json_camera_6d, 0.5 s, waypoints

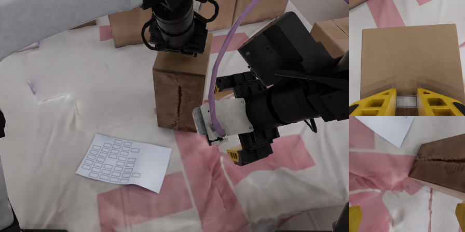R 93 13 469, -42 22 88, -27 -96 11, 94. L 15 -143 529, 10 6 99, 98 18 -11, 20. Camera 554, 0 -60 -80
{"right": {"position": [0.093, 0.013, 0.469], "rotation": [-0.867, 0.188, -0.462, -0.267, -0.957, 0.112], "gripper": 0.094}, "left": {"position": [0.015, -0.143, 0.529], "rotation": [0.190, -0.981, 0.042, 0.976, 0.185, -0.114], "gripper": 0.020}}

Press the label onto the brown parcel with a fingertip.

{"right": {"position": [0.093, 0.013, 0.469], "rotation": [-0.866, 0.187, -0.464, -0.267, -0.957, 0.112], "gripper": 0.094}, "left": {"position": [0.026, -0.156, 0.525], "rotation": [0.158, -0.987, -0.006, 0.976, 0.157, -0.151], "gripper": 0.016}}
